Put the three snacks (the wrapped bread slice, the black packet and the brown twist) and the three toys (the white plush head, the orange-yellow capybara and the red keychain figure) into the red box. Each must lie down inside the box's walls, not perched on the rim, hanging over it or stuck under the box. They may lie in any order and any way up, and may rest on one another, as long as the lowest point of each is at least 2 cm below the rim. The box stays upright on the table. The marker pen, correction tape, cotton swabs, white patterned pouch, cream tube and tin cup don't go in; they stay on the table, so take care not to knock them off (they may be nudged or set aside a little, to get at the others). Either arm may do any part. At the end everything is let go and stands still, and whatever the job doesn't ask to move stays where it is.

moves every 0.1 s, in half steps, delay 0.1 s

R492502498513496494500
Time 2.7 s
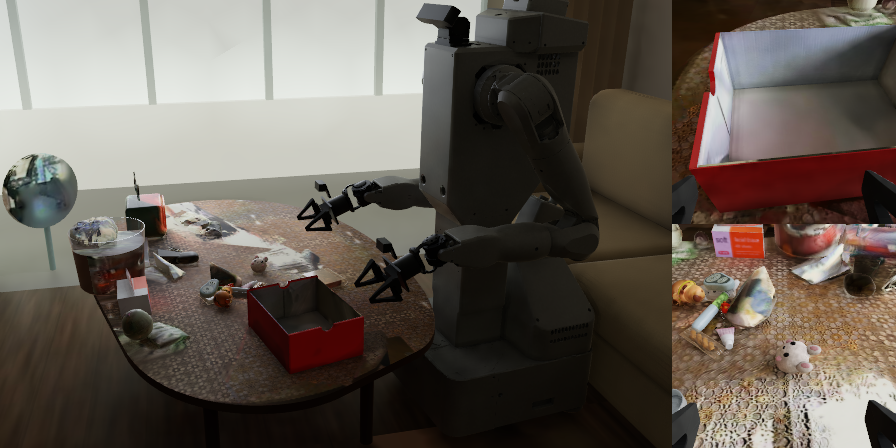C520 R476684761411536471468498595089e627674807 L518688644414539468465499594089e665674704

R484508496529490486500
R473502494535484488500
R470496497534484489500
R473500499533482487500
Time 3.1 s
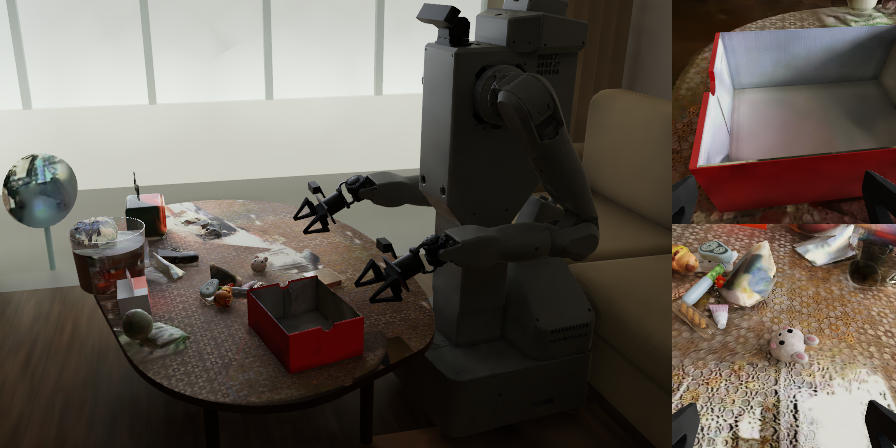C520 R473686760417549474462485591089e618676813 L518688644414539468465499594089e665674704

R474504497532482484500
R472504500533482487500
R471504502533480487500
R472506500531478486500
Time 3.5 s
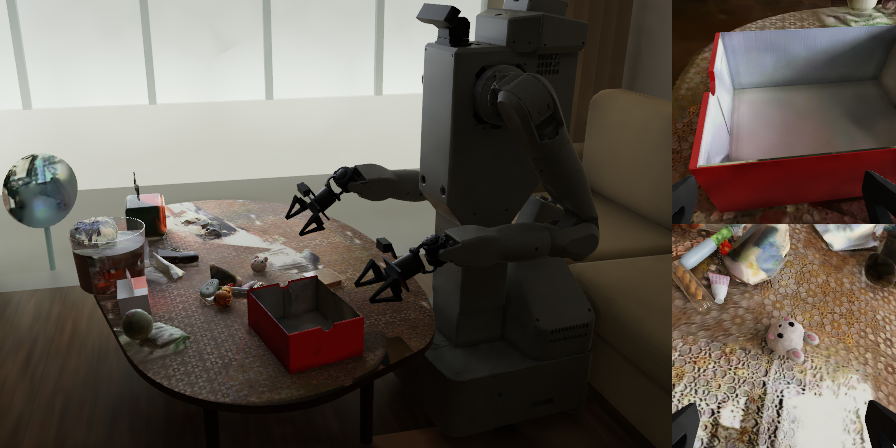C520 R469686759425561475451473583089e603677823 L518688644414539468465499594089e665674704

R476512498531482478500e479538347
R479520488534476473500e451530380
R473518494537474471500e422522423
R462510502539472472481e392512471
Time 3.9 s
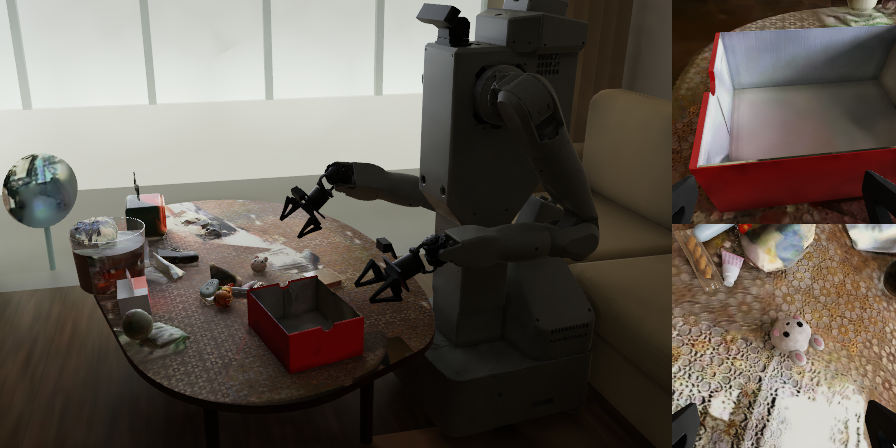C520 R466687757434571476437464568089e597682810 L518688644414539468465499594089e665674704

R461510503539470472481e376502512
R457510503538470473491e367492535
R452506503535468479500e371484541
R449504508530470483500e385482531
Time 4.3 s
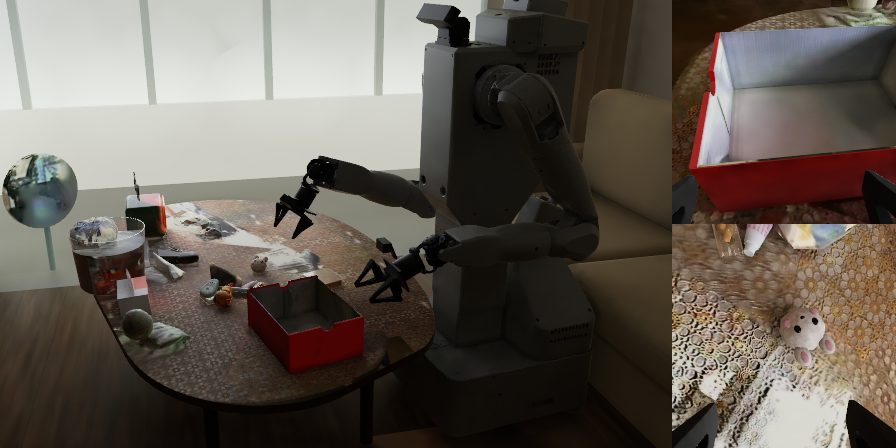C520 R462690756449584481422464551069e582683808 L518688644414539468465499594089e665674704

R454506508525474484500
R461510503522476482500
R468514500521474480500e422482499
R463512509520474481500e429480492
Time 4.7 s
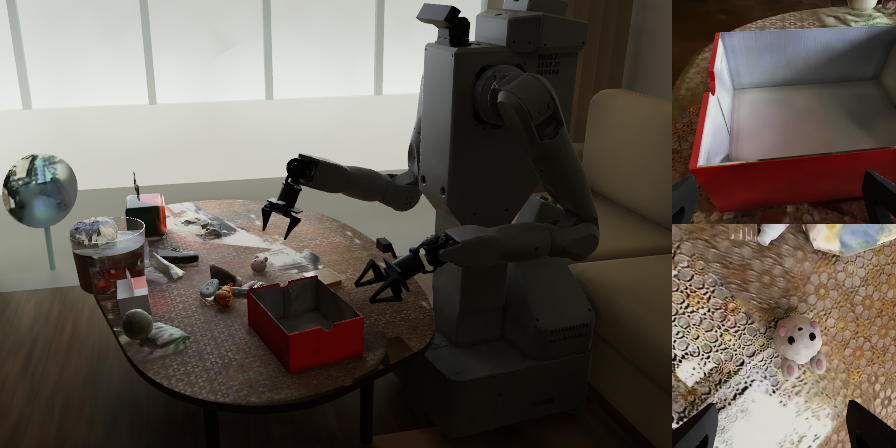C520 R455692754467594488407470523069e560678813 L518688644414539468465499594089e665674704

R461512503515474481500
R467514497515470478500
R468516505515472478500
R464512507514474480500
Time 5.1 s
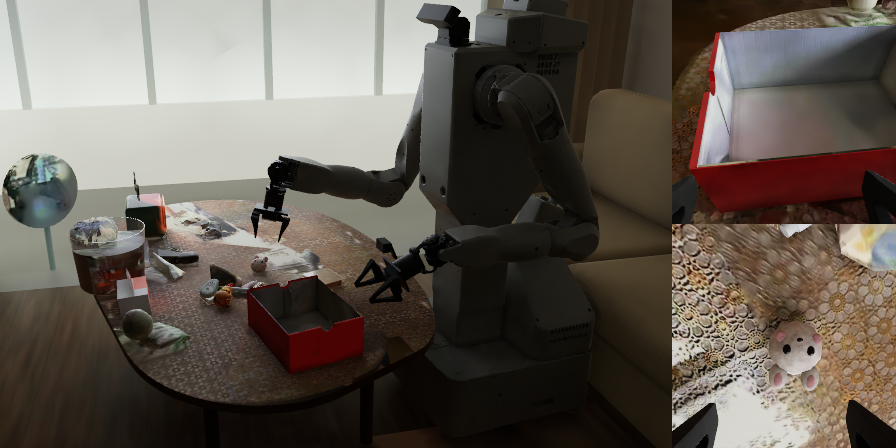C520 R449695753483598493402483501069e546674812 L518688644414539468465499594089e665674704

R470512504511476481500e412442549
R475506516511484488500
R473502528507494495500
R483510518505496496500e468472528
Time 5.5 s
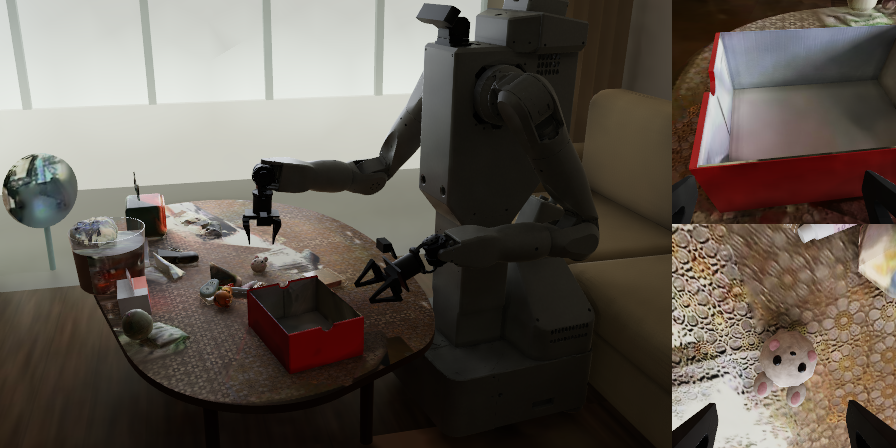C520 R445697751494600496401494485069e533666816 L518688644414539468465499594089e665674704

R498522503504494493500e471470532
R495522513506494494500
R480510523504498498500
R487510511504498498500e474474522
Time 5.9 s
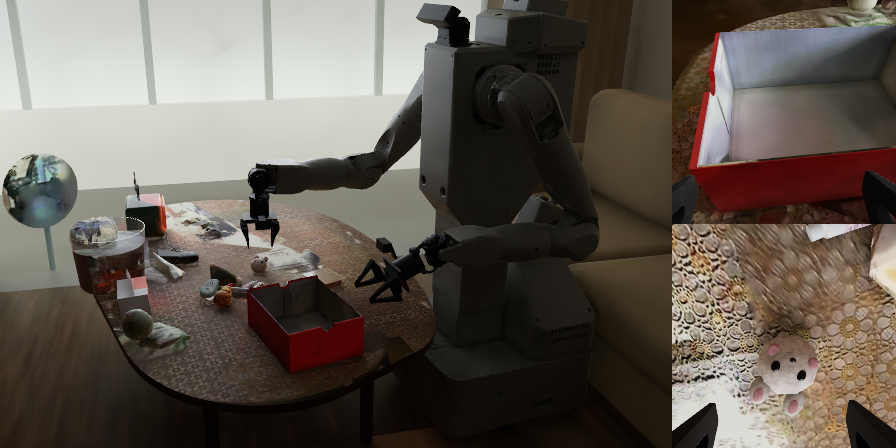C520 R444700752498600499402498480069e528662819 L518688644414539468465499594089e665674704

R497508505e480476523
R496502516
R489496519
R498506515
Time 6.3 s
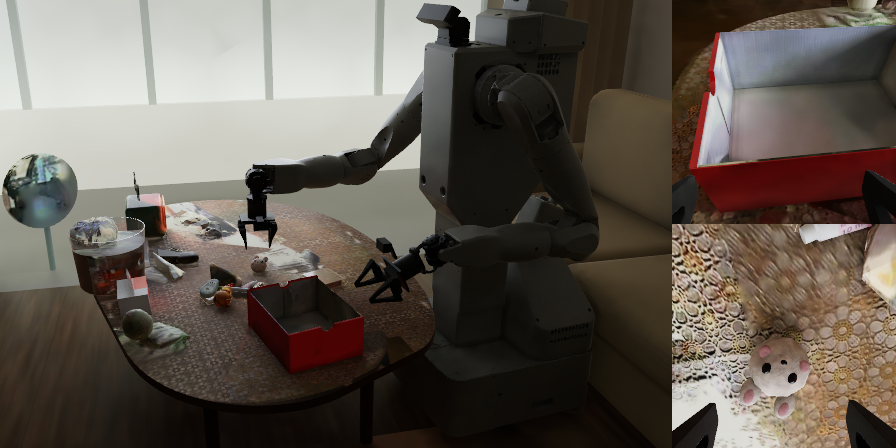C520 R443700751499600498402498478069e525659821 L518688644414539468465499594089e665674704

R501504507
R501502503
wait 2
R501526505500506500500
R504552509500514500500
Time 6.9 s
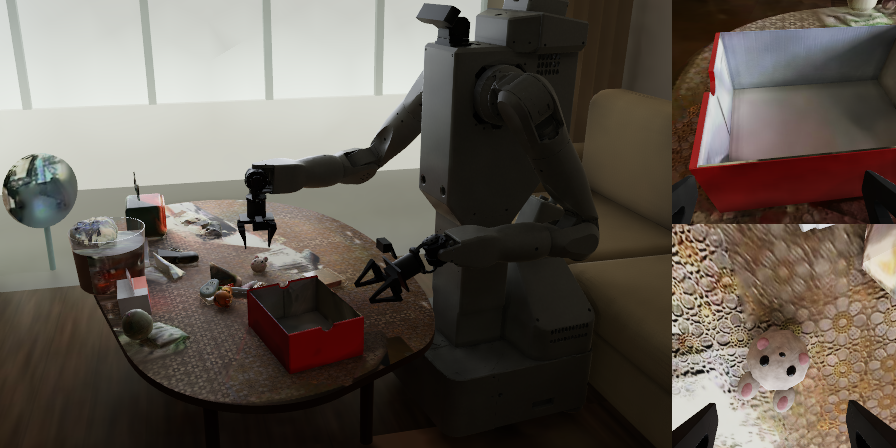C520 R442701752499600499402499480069e525659822 L518688644414539468465499594089e665674704

R508566507499510497500e509504508
R514568499500504496500e505500507
R508550498
R495534501
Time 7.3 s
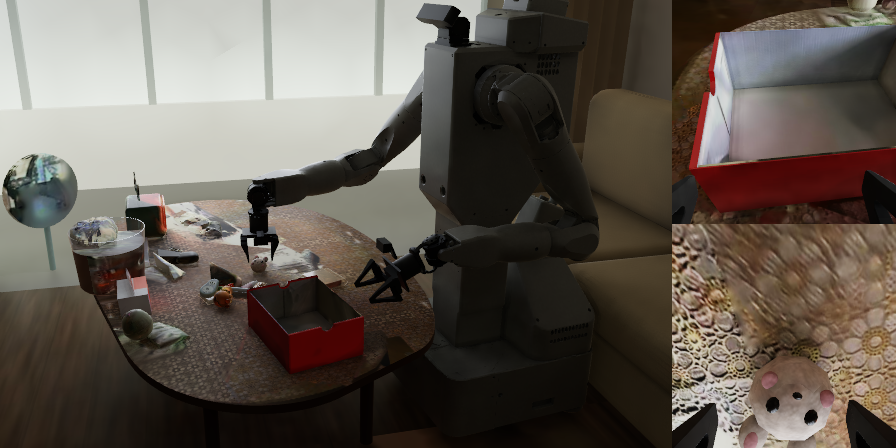C520 R444714753500600500401500485069e527660822 L518688644414539468465499594089e665674704

R497526498
R501522494e495494504
R503512490498498499495e494492506
R504504498498498499495
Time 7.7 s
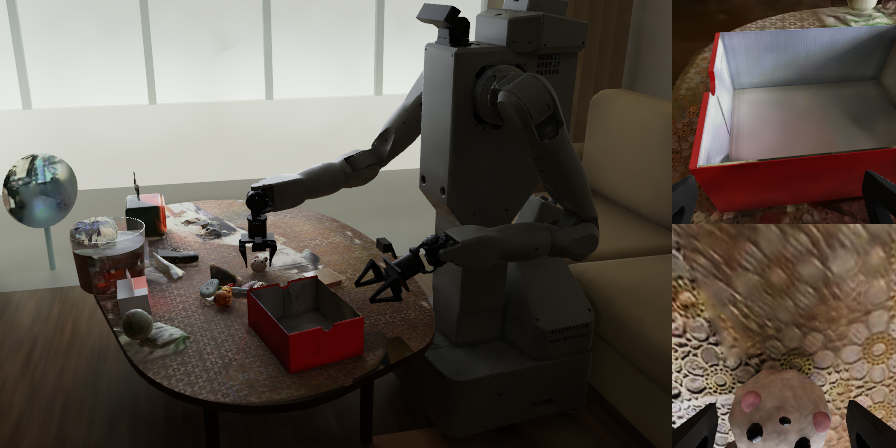C520 R443719753499600500401499486068e527660822 L518688644414539468465499594089e665674704

R495494501499502502490
R496496502500500500490
R501498498498500499490
R500498496497500501490
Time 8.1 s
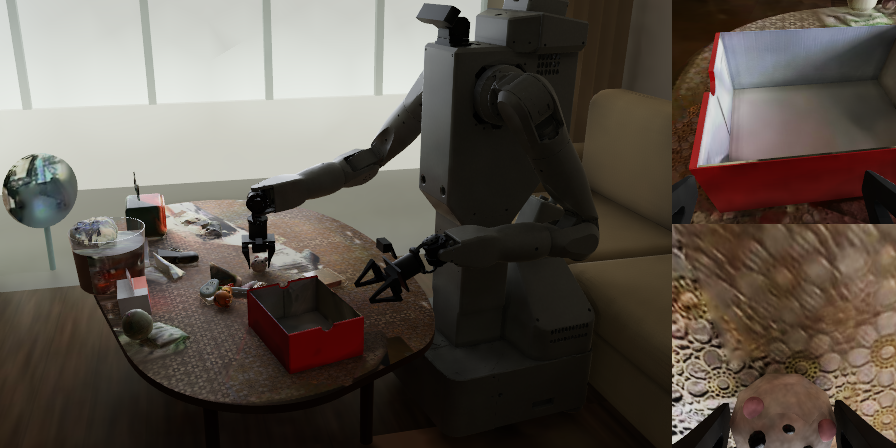C520 R443719754500600500401500487054e527660823 L518688644414539468465499594089e665674704

R502500497500500500490
R501500498500500500490
R498498499500500500490
R500500500500500500495
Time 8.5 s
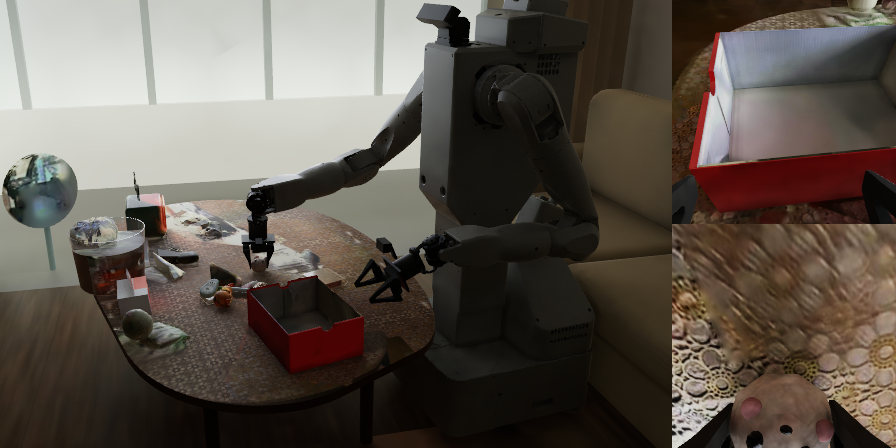C520 R443719754499600500401499487048e527660823 L518688644414539468465499594089e665674704

R501500498500500500495
R500486500500500500495
R500472500500500500505
R498450499
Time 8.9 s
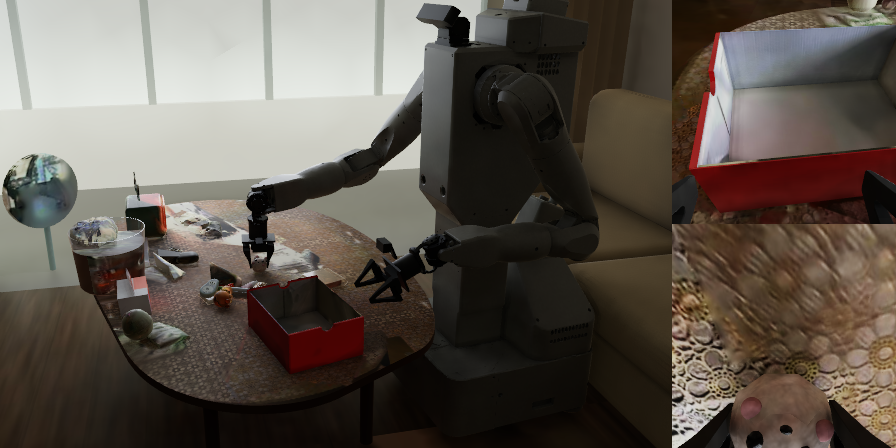C520 R443718754499600500401499486048e527660823 L518688644414539468465499594089e665674704

R495436501
R492454502e477472524
R492480502e484480516
R494496506
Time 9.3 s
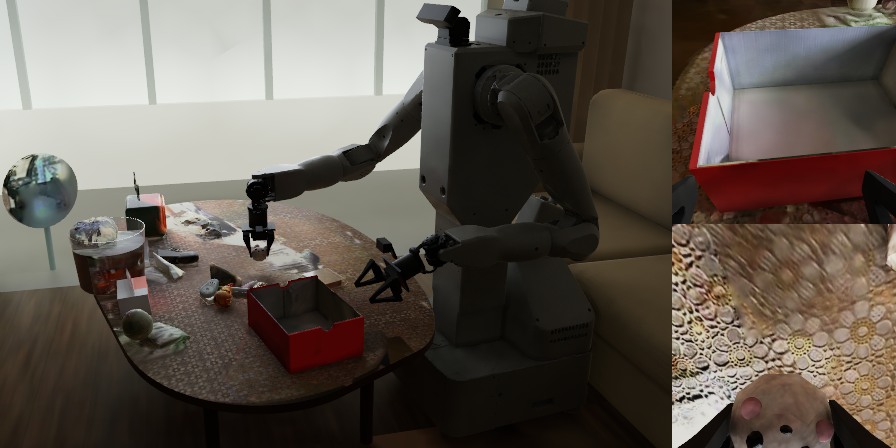C520 R443708753500600499401500486048e524656826 L518688644414539468465499594089e665674704

R498500503
hold
hold
R503466490497498501500
R506430481
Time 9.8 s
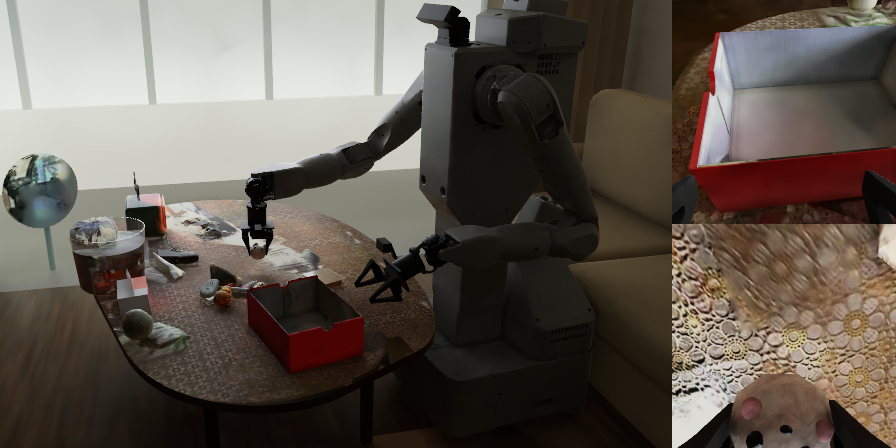C520 R443707754499600499401499486048e522655827 L518688644414539468465499594089e665674704

R513416457495496501500
R505418443495496504500e459464500
R511440433495496504500e459468491
R514454432495496501500
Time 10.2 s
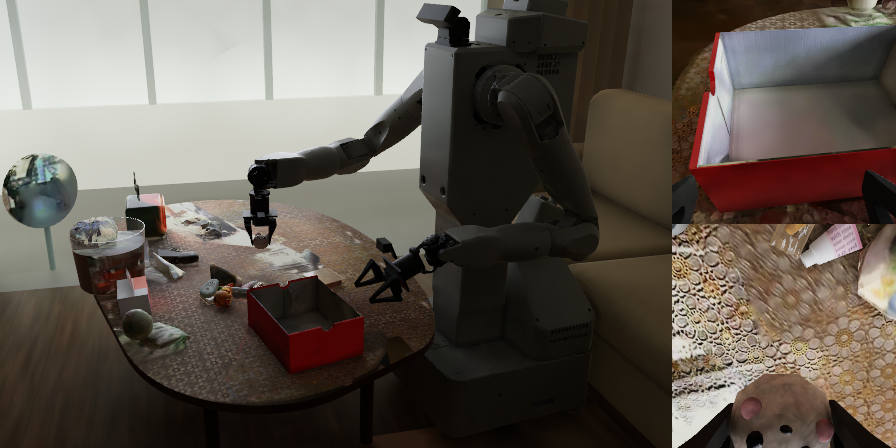C520 R446695745500600497401499484048e519652826 L518688644414539468465499594089e665674704

R506464448
R516478440496496500500
R521484431e474486473
R521484436497496501500e472482480
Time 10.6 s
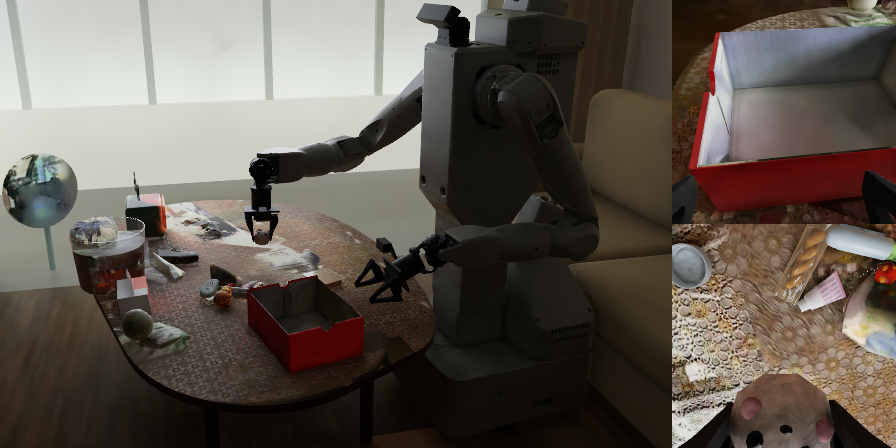C520 R449690734499600494401498483048e514649822 L518688644414539468465499594089e665674704

R513478436495496501500
R504474433493498505500
R512484438
R520492433497496501500e480490466
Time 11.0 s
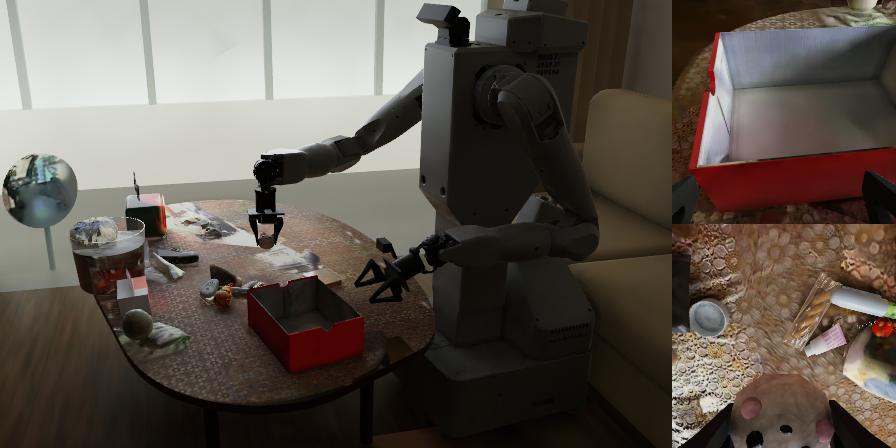C520 R452687724499600492402498481048e511648818 L518688644414539468465499594089e665674704

R522496430497496501500e480490463
R511488440
R511486437495498501500
R515492430495498501500
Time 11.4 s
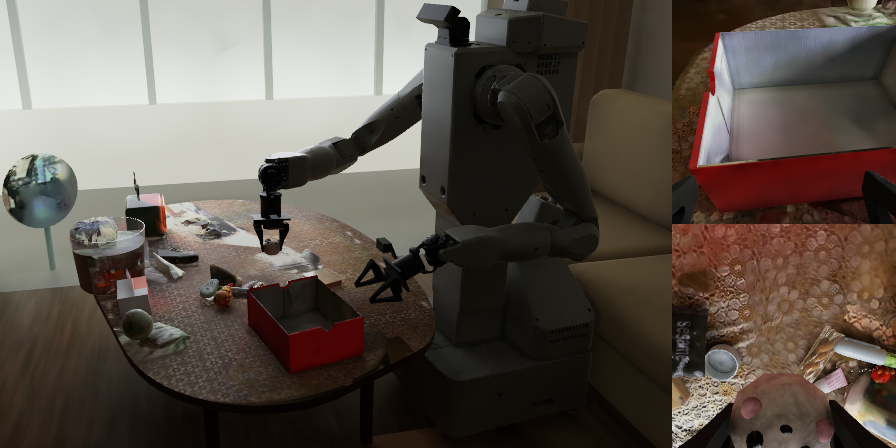C520 R457686710499599490402497479048e508648809 L518688644414539468465499594089e665674704

R520500437
R524500433496496500500e490496457
R520496429495496501500e489494455
R512490438
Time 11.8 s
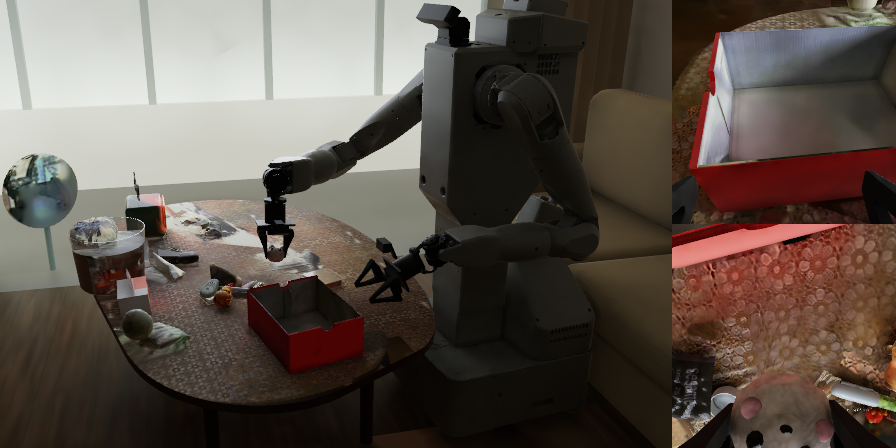C520 R461687697499599487403496477048e507649801 L518688644414539468465499594089e665674704

R512490438496498500500
R519494430496496500500
R518498436
R520496433496498502500
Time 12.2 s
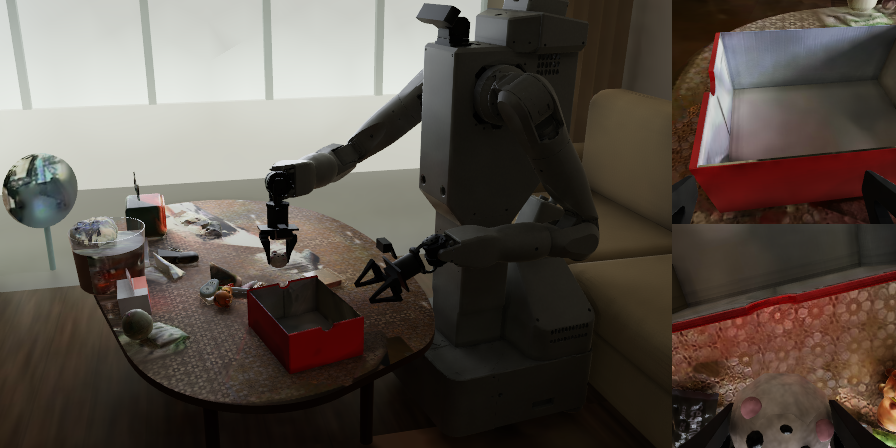C520 R464686686499599485403496476048e507649792 L518688644414539468465499594089e665674704

R523498428495496501500
R523496435494496499500
R525502436
R523502431497496501500
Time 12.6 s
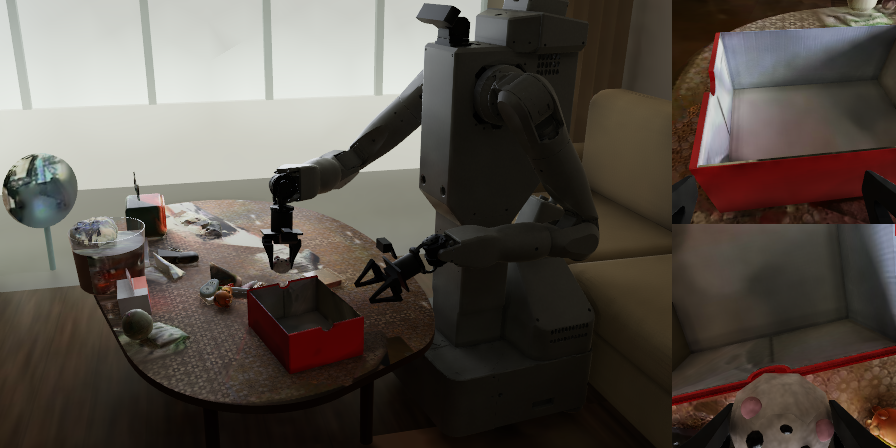C520 R467685673498598482403493475048e509651781 L518688644414539468465499594089e665674704

R520500437
R522494432496496500500
R520492429495498501500
R517496438
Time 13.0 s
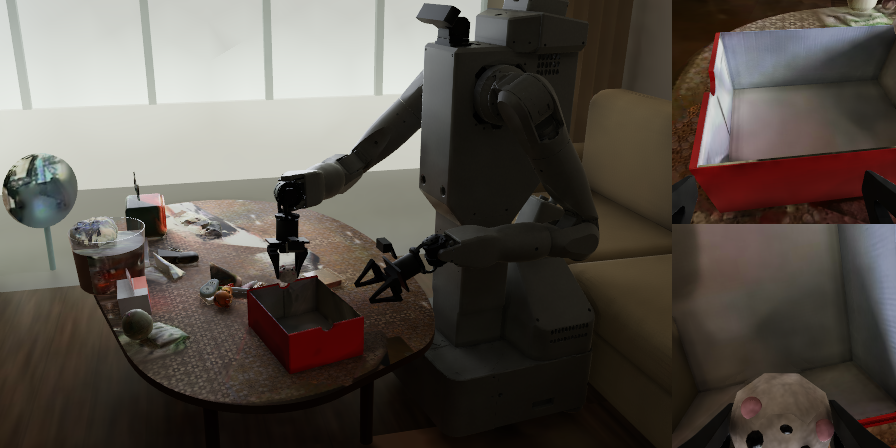C520 R471687661499598481404493473048e512651771 L518688644414539468465499594089e665674704

R522502437496496500500
R521510431
R518510441496496500500
R522518441496496500500
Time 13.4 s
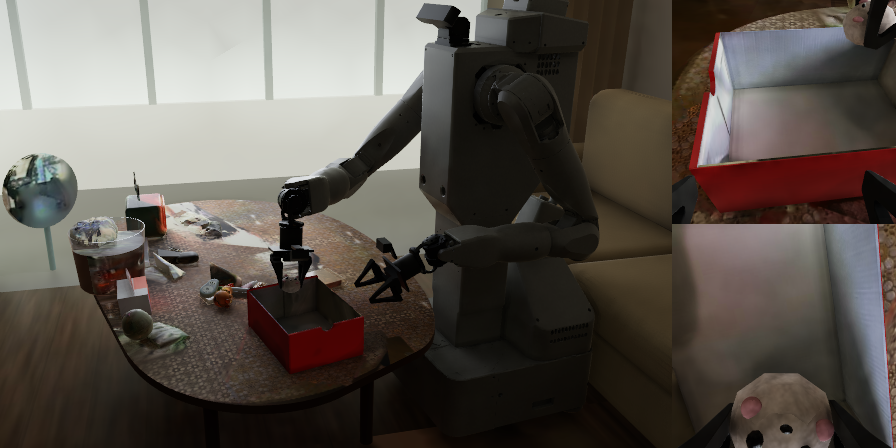C520 R473688651498598479404492473048e515652762 L518688644414539468465499594089e665674704

R522532441
R517534454498498499500e542514450
R523546464497496498500e547520458
R522560466497496498500
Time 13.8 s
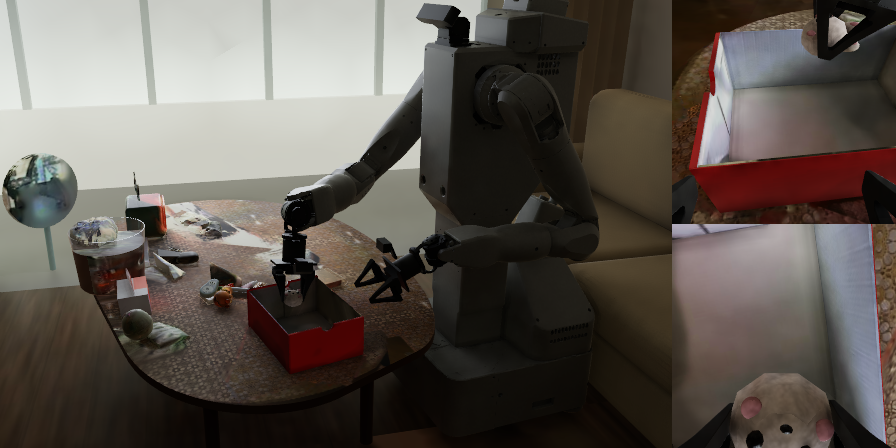C520 R476693640496597476405489471048e521653751 L518688644414539468465499594089e665674704

R517554475
R514552487498498496500
R505546491
R502546497
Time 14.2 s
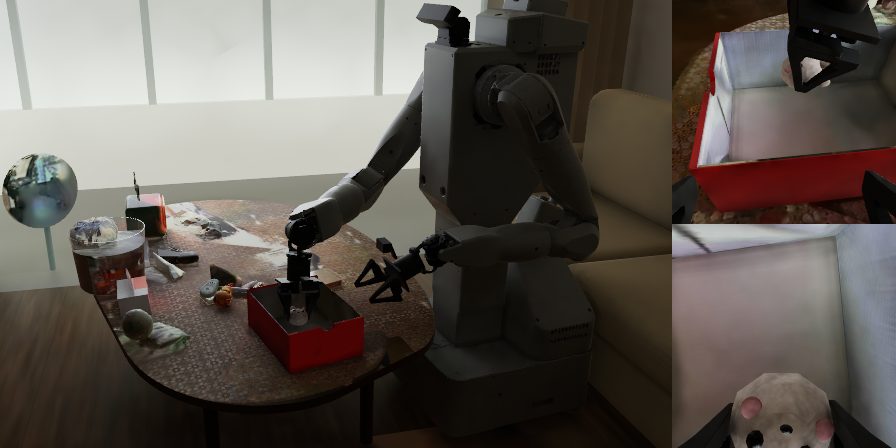C520 R478703636497597474405489470048e528655747 L518688644414539468465499594089e665674704

R505532499
R509524496
R505522496
R502522497
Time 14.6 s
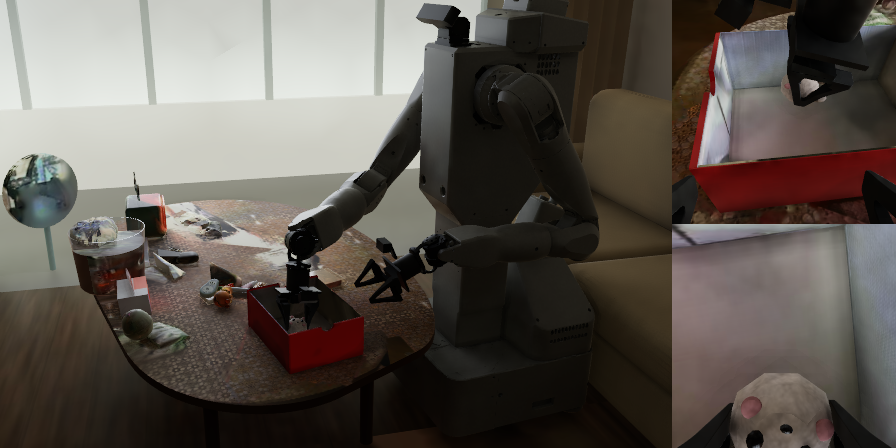C520 R478709636497597474405489470048e530656746 L518688644414539468465499594089e665674704

R503520499
R504518500
R504514498
R502514497
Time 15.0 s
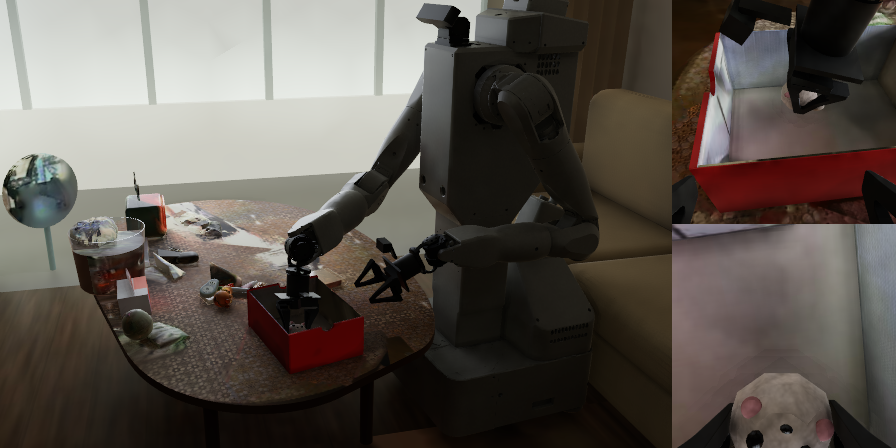C520 R478713636497597474405489470048e531657745 L518688644414539468465499594089e665674704

R502512497
R504508498498498499518
R504504498498498499518
R504502498498500499512
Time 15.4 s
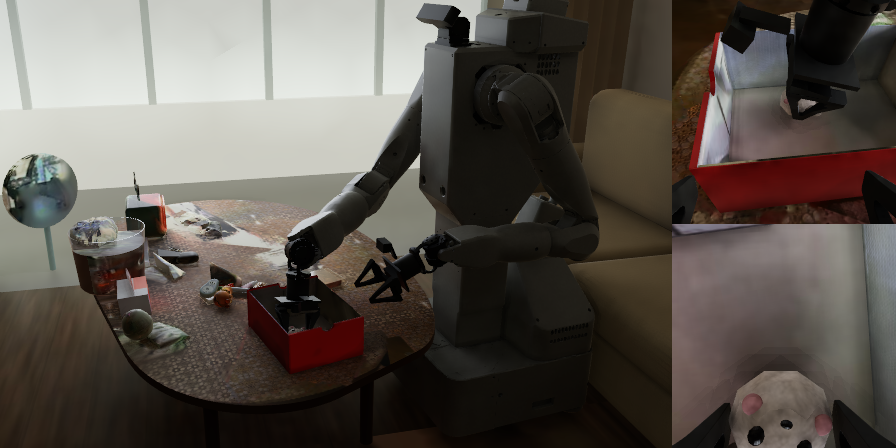C520 R478715636497597474405489469059e532657744 L518688644414539468465499594089e665674704

hold
hold
hold
hold
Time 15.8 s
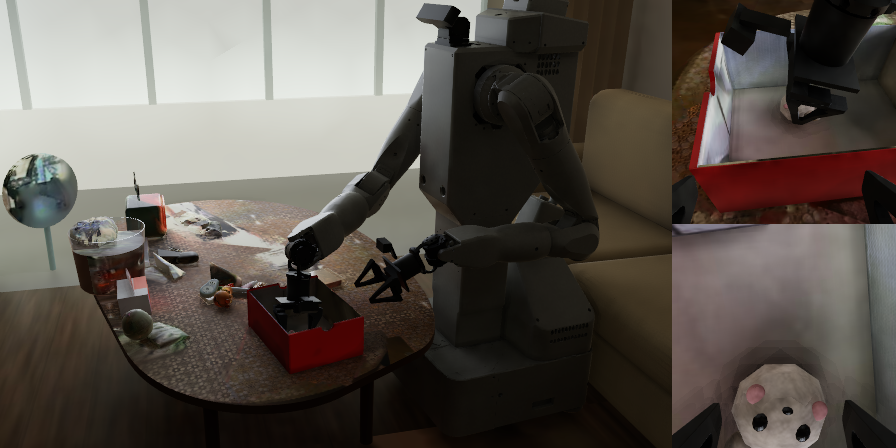C520 R478716636497596474405489470065e532657744 L518688644414539468465499594089e665674704

hold
R500476500
R500454500
R495428504
R487416511
R472416537
